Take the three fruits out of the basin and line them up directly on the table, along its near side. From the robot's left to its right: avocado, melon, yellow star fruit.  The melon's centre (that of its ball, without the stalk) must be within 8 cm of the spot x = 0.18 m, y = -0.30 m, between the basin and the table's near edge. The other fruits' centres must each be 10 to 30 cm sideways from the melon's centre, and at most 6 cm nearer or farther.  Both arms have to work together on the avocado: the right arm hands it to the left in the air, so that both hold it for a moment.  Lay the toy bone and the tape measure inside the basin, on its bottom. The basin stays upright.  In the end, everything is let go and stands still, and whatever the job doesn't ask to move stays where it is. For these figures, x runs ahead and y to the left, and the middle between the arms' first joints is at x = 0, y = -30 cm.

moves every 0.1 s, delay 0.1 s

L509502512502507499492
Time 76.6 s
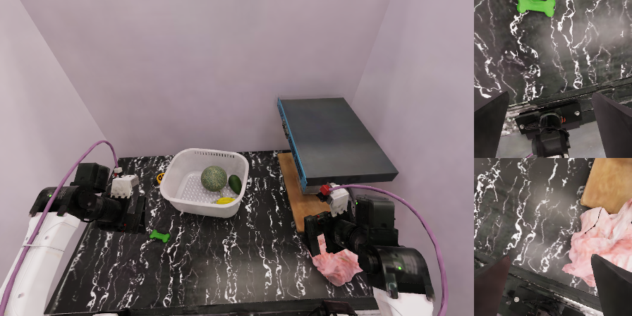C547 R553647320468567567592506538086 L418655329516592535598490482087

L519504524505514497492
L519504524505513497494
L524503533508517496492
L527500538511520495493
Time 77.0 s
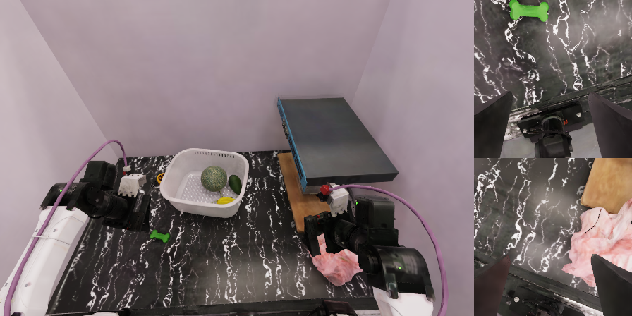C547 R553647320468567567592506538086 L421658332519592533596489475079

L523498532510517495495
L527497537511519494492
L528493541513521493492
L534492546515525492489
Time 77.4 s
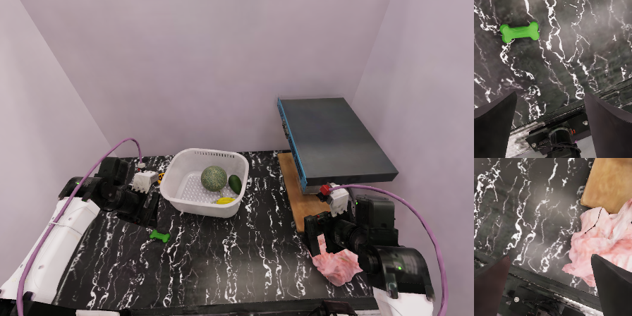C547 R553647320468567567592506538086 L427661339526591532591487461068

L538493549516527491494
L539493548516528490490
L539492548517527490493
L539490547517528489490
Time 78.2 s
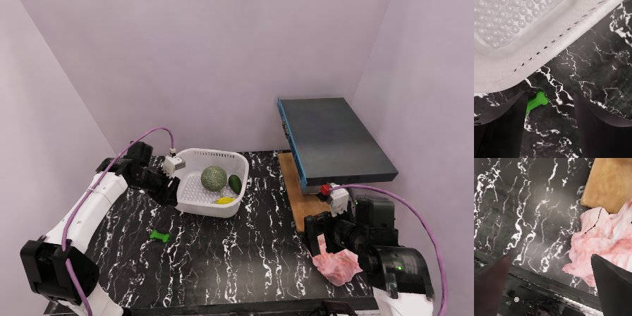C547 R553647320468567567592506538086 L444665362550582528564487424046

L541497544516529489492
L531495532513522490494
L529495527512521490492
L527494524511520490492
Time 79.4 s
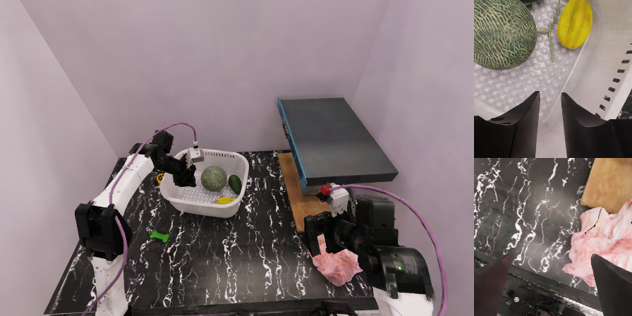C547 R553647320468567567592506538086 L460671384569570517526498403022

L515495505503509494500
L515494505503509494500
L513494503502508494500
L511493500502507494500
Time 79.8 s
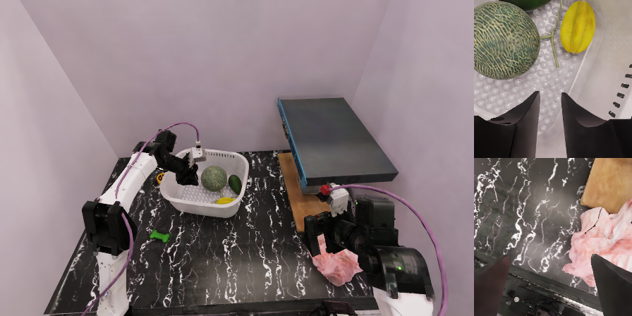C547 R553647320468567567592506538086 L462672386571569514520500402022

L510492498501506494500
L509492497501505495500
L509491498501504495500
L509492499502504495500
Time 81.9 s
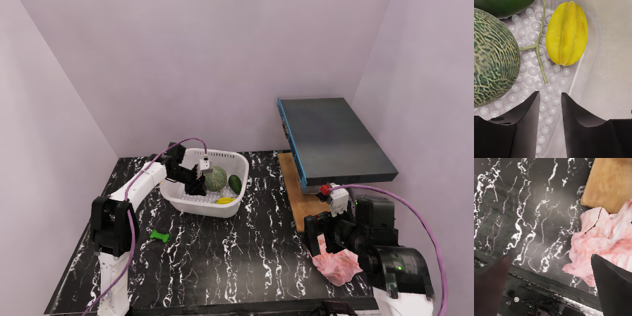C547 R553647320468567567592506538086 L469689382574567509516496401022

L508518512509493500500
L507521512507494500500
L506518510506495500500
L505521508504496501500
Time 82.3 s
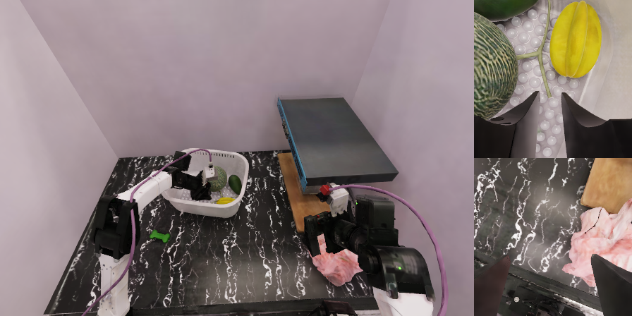C547 R553647320468567567592506538086 L473696384575565515518502402022

L503526505501496501500
L502530503500496502500
L499529501498496502500
L498530499497496503500
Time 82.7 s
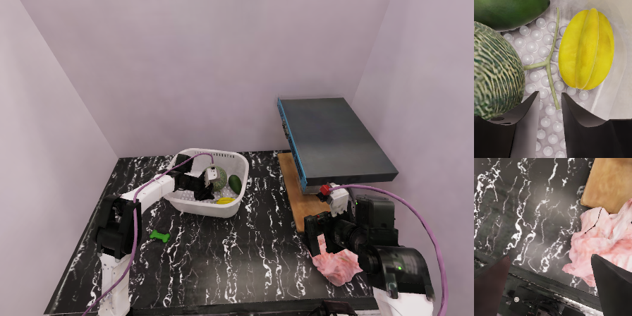C547 R553647320468567567592506538086 L475699386576563518518506402022

L498526499497496503500
L498525499497496503500
L498524497496497503500
L497525496496497503500
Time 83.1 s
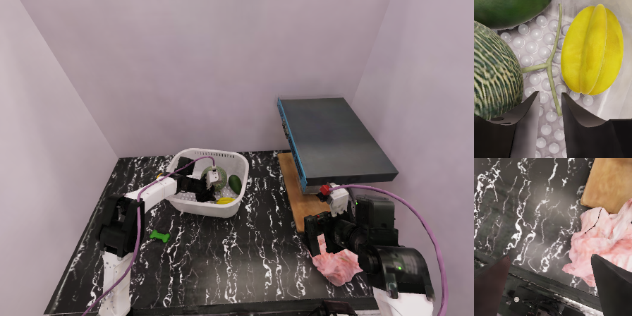C547 R553647320468567567592506538086 L476702387576563519519507402022

L496525496496497503500
L496525496496497503500
L497524496496497503500
L496522495496497503500
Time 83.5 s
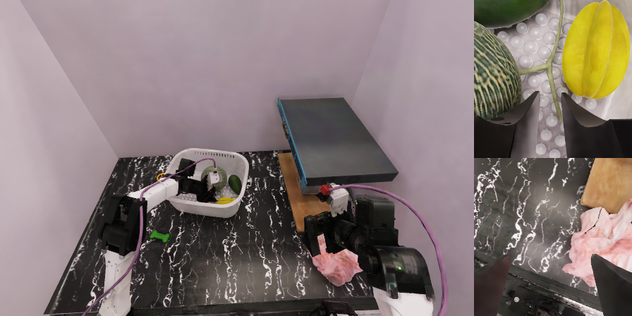C547 R553647320468567567592506538086 L476705387576563518518507402022

L496519495496496503500
L495516495496496503500
L495515495496496503500
L495515495496497503500
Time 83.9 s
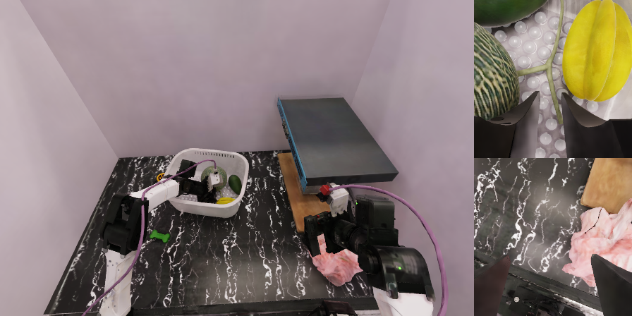C547 R553647320468567567592506538086 L476707387576563518519506402022

L495515495496497503500
L495513495496497503500
L496510496497498503500
L498505498
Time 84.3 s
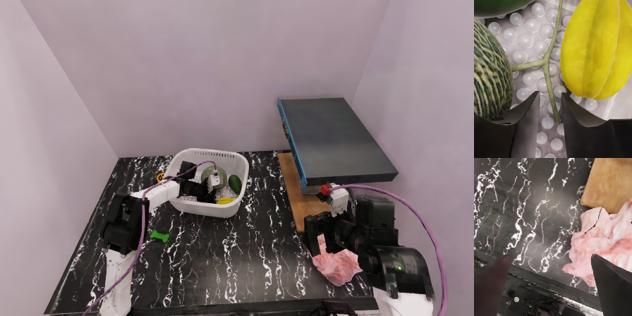C547 R553647320468567567592506538086 L476709386574564518521504402022

L499503499
L499503499
L499503499
L499503499
L499503499
L499503499500500501478
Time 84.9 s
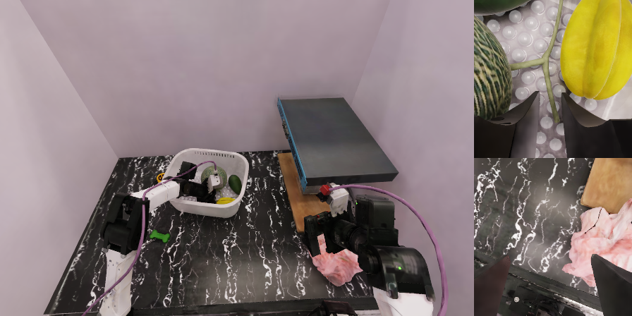C547 R553647320468567567592506538086 L475709386574565519521504402022

L499503499500500501478
L498503499500500501487
L498503499500500501494
L498502499500500501494
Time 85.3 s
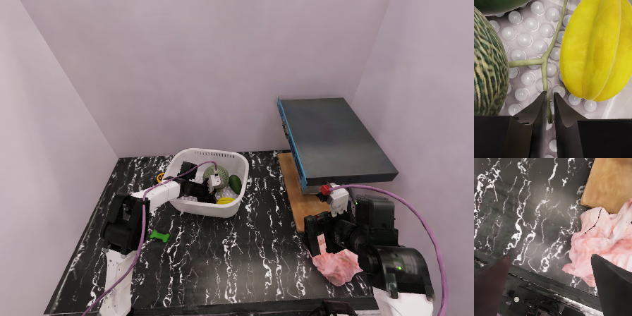C547 R553647320468567567592506538086 L476709386574565519521504402006

L498502499499500500495
L498497499
L498492499
L496484501499495500495
L493476504499489500495
L488459504499488500495
L485443502500488500495
L484423500501491498495
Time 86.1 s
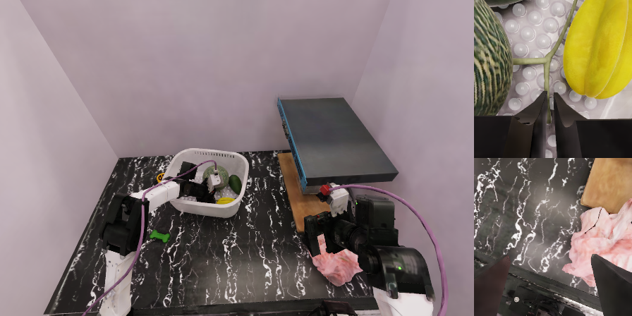C547 R553647320468567567592506538086 L474709386570568521527502404006

L488425503504494496495
L488410507507497494495
L493421512509498493495
L491412510509499493495
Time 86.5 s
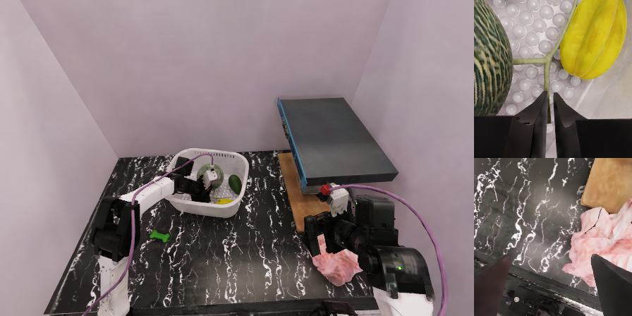C547 R553647320468567567592506538086 L470700383567571521533497406005

L494424508509500493495
L492413505509501494495
L495422505510501493495
L491410503510502493495
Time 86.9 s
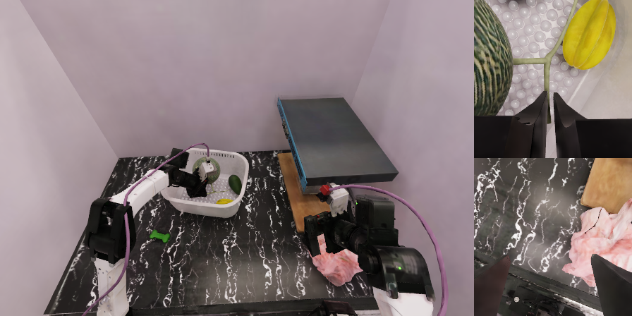C547 R553647320468567567592506538086 L467690384566572522535496406005

L493422502511502493495
L490411501511502493495
L494424500511503493495
L497434499510503493495
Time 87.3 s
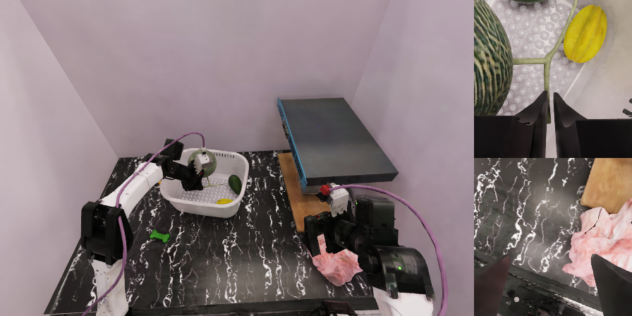C547 R553647320468567567592506538086 L464679384565572523536497407005

L500446500510503493495
L501454498509503493495
L502454501510503492495
L502453504512503492495
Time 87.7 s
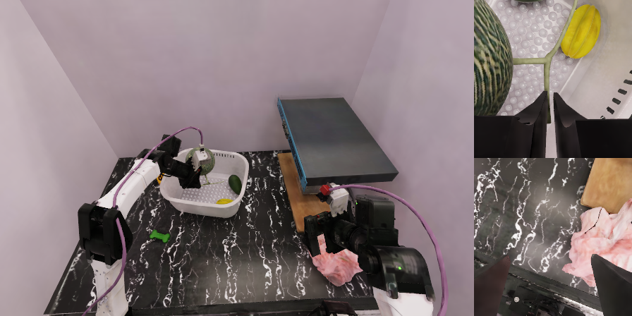C547 R553647320468567567592506538086 L463675383565573522536496407005

L503454504512503492495
L503461503510503493495
L504475502507502495495
L504494502502502498495
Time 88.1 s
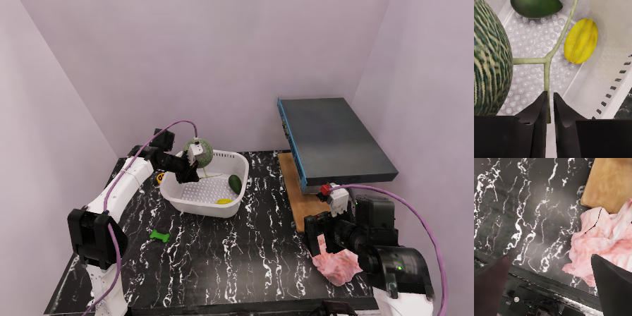C547 R553647320468567567592506538086 L463661384570565528534504406005

L502509502
L501514503
L500514503
L500514503
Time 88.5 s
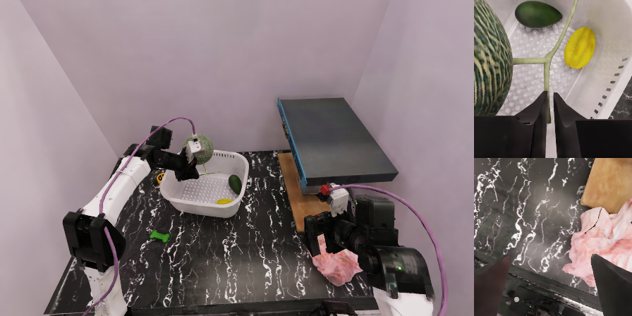C547 R553647320468567567592506538086 L464660383571564528533505406005

L500513503
L500509502
L500504501
hold
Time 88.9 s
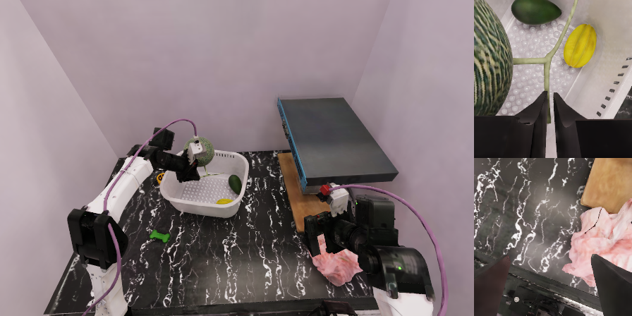C547 R553647320468567567592506538086 L464664384571566526533502406005

L499497500
L499498500
hold
hold
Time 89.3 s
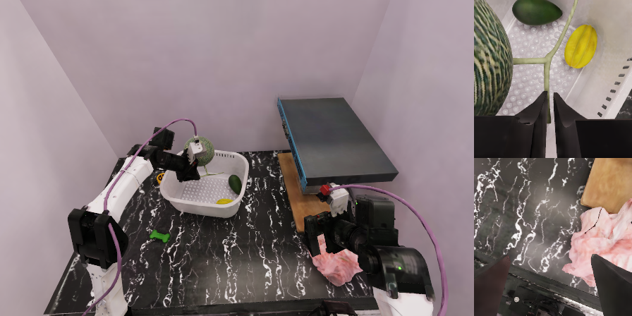C547 R553647320468567567592506538086 L464663384571565527533503406005

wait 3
L503501484501500501495
L506502470501501501495
L509502456502502501495
L512492452504503500495
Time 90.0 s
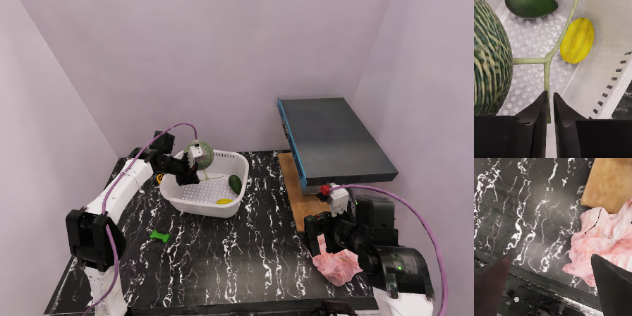C547 R553647320468567567592506538086 L463669378569569523532500405005

L516485455507503499495
L514486458508502498495
L513494458507501498495
L511500457505500497495
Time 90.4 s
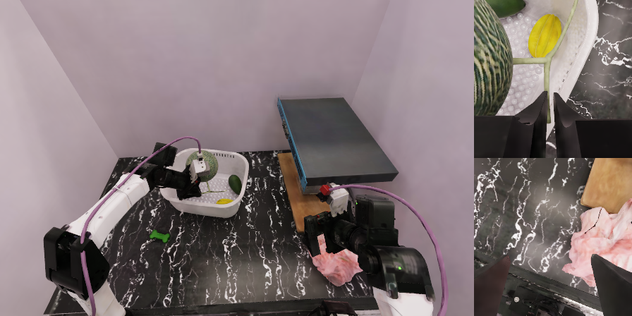C547 R553647320468567567592506538086 L468665363570567523527505404005

L512501458505500496495
L512500459507500494495
L512500460508500493495
L512500460508500492495
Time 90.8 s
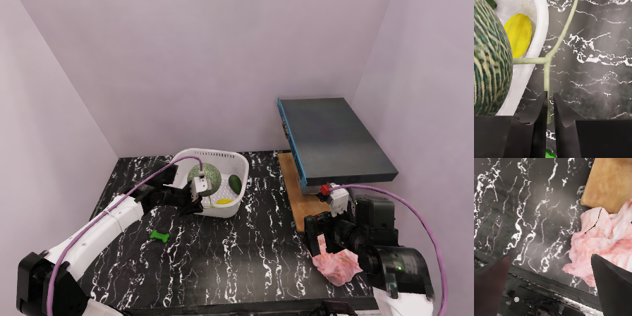C547 R553647320468567567592506538086 L470667349572566523524507403005

L513501461509499492495
L513503462509499492495
L513506462508499492495
L513507464505498493495
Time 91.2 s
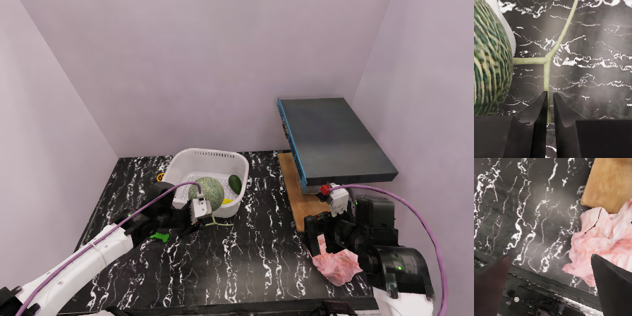C547 R553647320468567567592506538086 L474669333576560525521514403005

L513509465502497495495
L513511466499497497495
L512515465497496498495
L511518465496495499495
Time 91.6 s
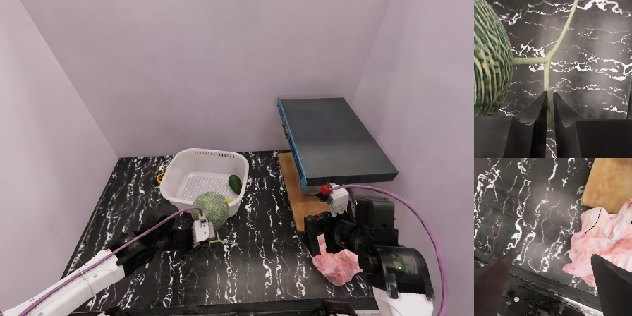C547 R553647320468567567592506538086 L477672321578558524519514403005

L510520464495495500495
L510521465495494500495
L510522466494494500495
L509522469494493500495
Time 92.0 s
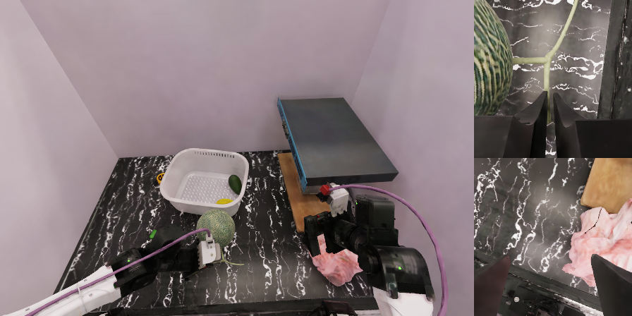C547 R553647320468567567592506538086 L481678306576562519516509402005

L509526472494493500495
L509530475495493499495
L508526483497493498495
L507532491498493498495
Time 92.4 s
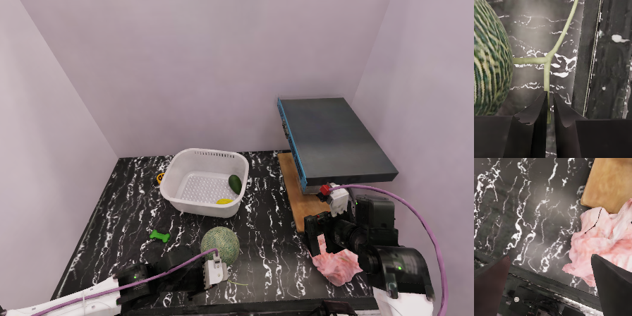C547 R553647320468567567592506538086 L483685296574565515516505401005

L508535498499493497495
L508532501500493497495
L506533502500495498495
L508525503501496496495
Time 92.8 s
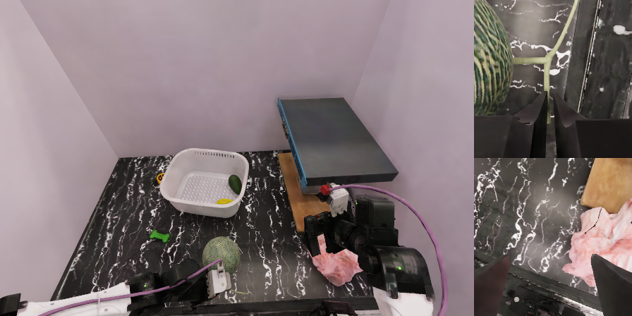C547 R553647320468567567592506538086 L483696294572568516518503402005

L509523505501496495495
L506522503501496496495
L505516503501496496495
L505512503501497495495
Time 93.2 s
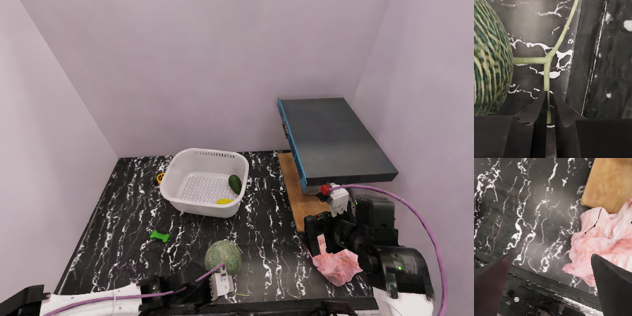C547 R553647320468567567592506538086 L484704294571568516519503402005

L505510502501497495495
L503512501501497496495
L502512501500497497495
L501512501500497497495
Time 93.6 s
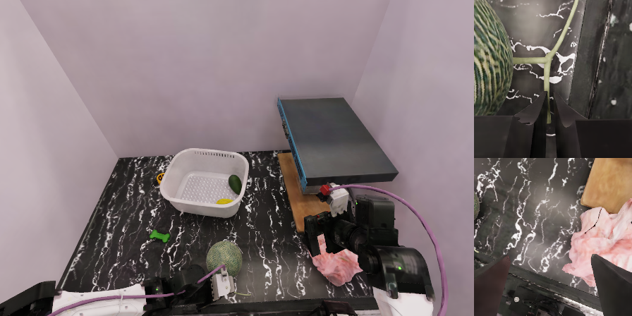C547 R553647320468567567592506538086 L485706295573567517520504402005

L501511501500497497495
L500510500500497497495
L500508500500498498495
L500507500500498498495
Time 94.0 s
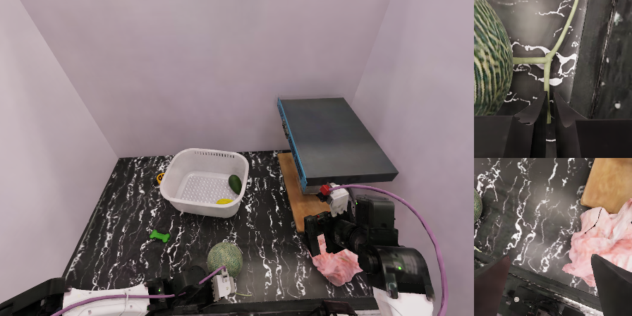C547 R553647320468567567592506538086 L486708295573566517520504402005

L499506500500497498495
L499505499500498498495
L498505499500498498495
L498505499
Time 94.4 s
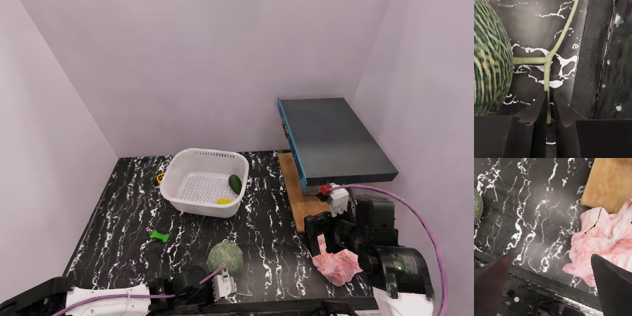C547 R553647320468567567592506538086 L486708295573566518520504402005

L497505499500497499522
L498505499499497499522
L499502500499498499519
L499503500
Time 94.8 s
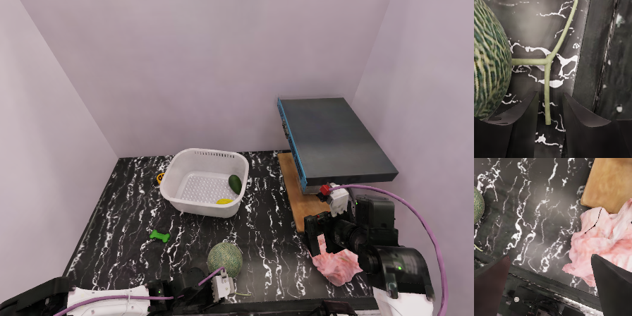C547 R553647320468567567592506538086 L487709295575564519522504402026

L497504499
L497504498
L497503498
L498502499
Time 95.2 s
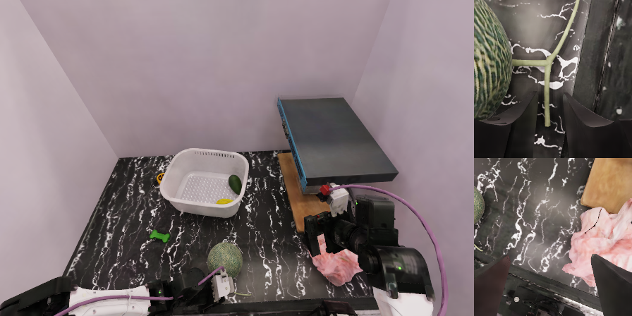C547 R553647320468567567592506538086 L486709295575564519522503403026

L498502499
L498502499
L498502498
L498502499
L498502499
L498501499
L499501499
hold
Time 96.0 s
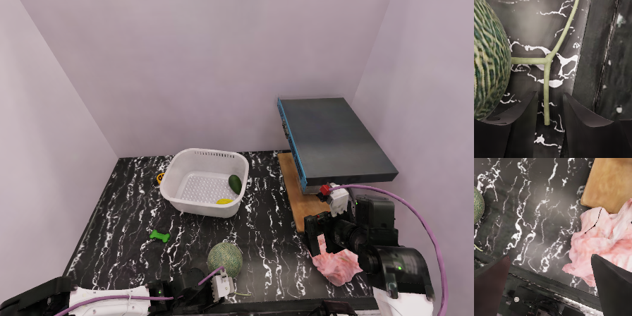C547 R553647320468567567592506538086 L486710295574565519522503403026

hold
hold
L495476498
L490453496501500499500
L485431501503506497509
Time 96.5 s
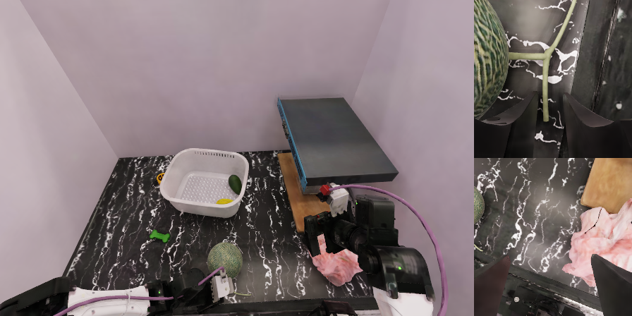C547 R553647320468567567592506538086 L484709294573566518522503403026

L486418507504511494509
L484433521504514497513
L481454530503516503507
L488474533501515505508
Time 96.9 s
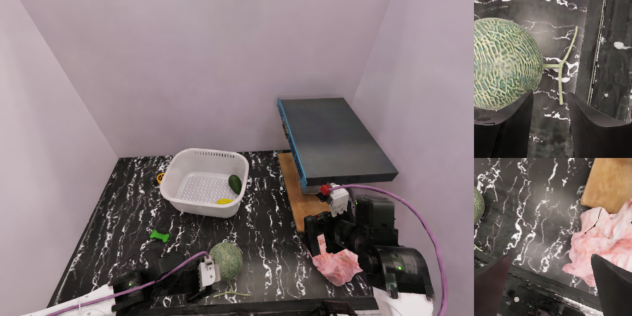C547 R553647320468567567592506538086 L480683301580558518518506402040

L496480532501514504500
L503481532502513501500
L505483522502510499500
L506479527503509497500
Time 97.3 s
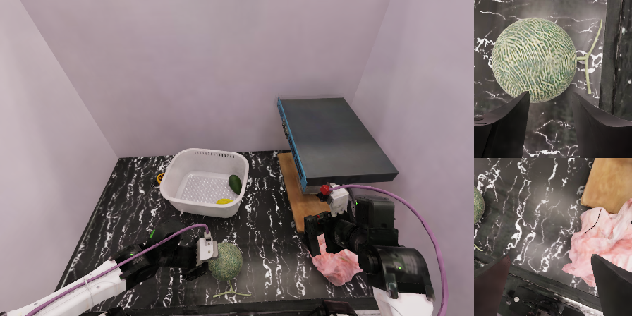C547 R553647320468567567592506538086 L479680312577562512512505401043

L506478531504508497500
L507475540504506497500
L506478533504505497500
L506479531504506497505
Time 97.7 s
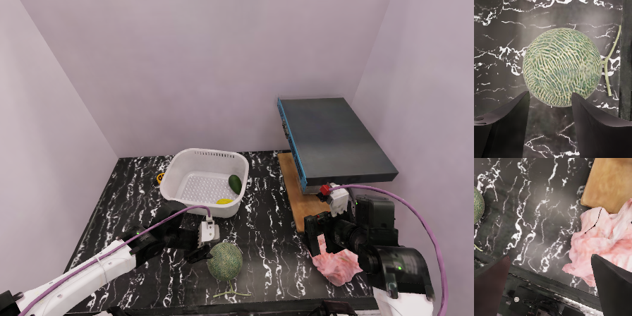C547 R553647320468567567592506538086 L480676322578561510508506401043

L505479532503506498505
L506476541503506498500
L504480533503505498500
L503481530503505498500
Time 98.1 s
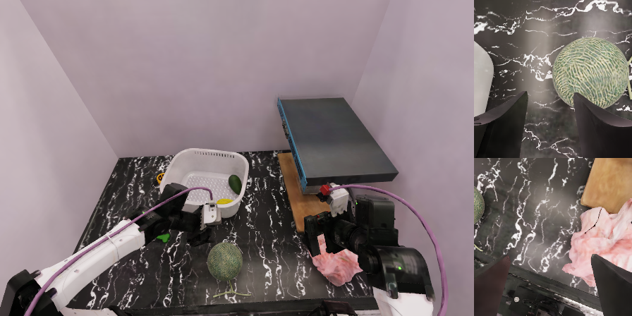C547 R553647320468567567592506538086 L481671336579561510506509401048

L503481529502505498500
L505477538502505497500
L504481532502504497500
L502485531501504498506
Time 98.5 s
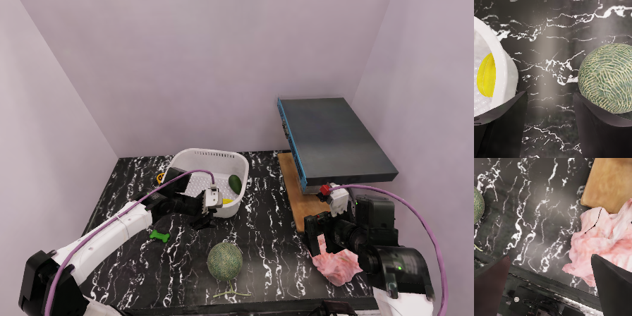C547 R553647320468567567592506538086 L482668345579560510504510401048

L501486531501505498506
L503484540502505498500
L501491545501508497507
L500499541499511497507
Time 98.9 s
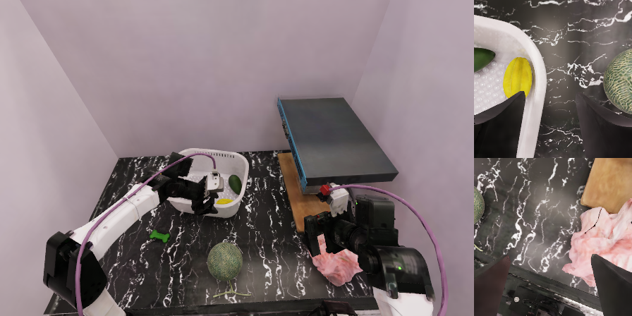C547 R553647320468567567592506538086 L483665357580560509503511401054

L499504536498513497505
L498504522498511497500
L498503514498511497508
L498500509498511496508
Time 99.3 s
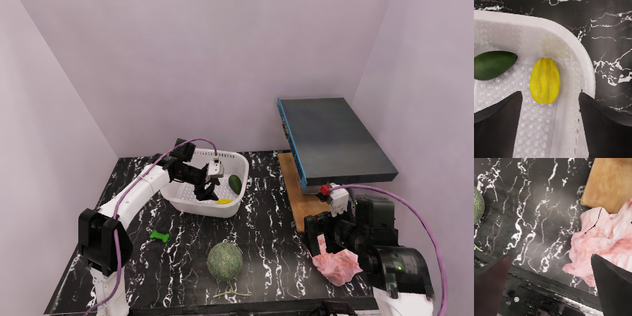C547 R553647320468567567592506538086 L483668370580559503495510401060

L500498512499510495506
L498502511498509496500
L496504506497507497500
L497500504498506497500
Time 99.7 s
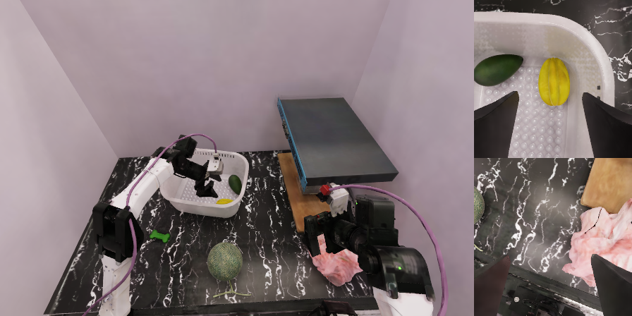C547 R553647320468567567592506538086 L483670375581558497488511401067

L498497502498505496500
L498495503499505496500
L498496505498505496500
L498498505498505496500
